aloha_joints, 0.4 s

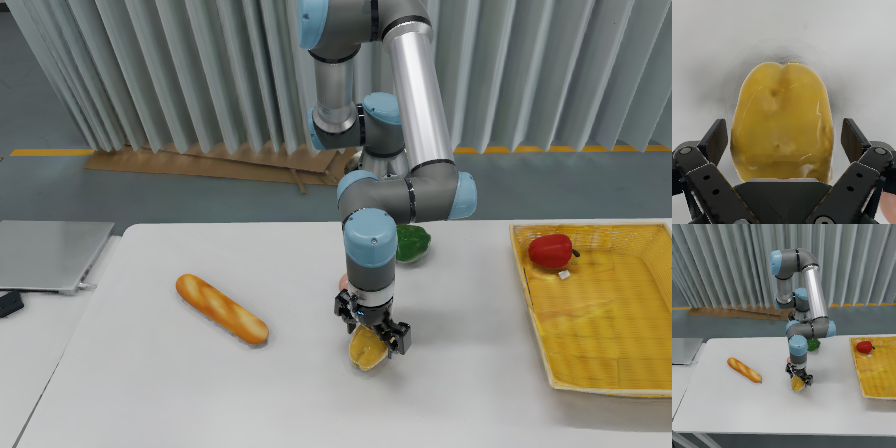R joints 131 -117 -91 -62 90 43, 570 320 34, 0 0 -100, -4 -100 0, 88. Camera 969 579 824, -55 -45 -70, -58 81 -6
[2.289, -2.040, -1.587, -1.076, 1.572, 0.752, 1.00]

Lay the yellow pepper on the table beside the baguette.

[2.288, -2.040, -1.593, -1.074, 1.572, 0.751, 1.00]
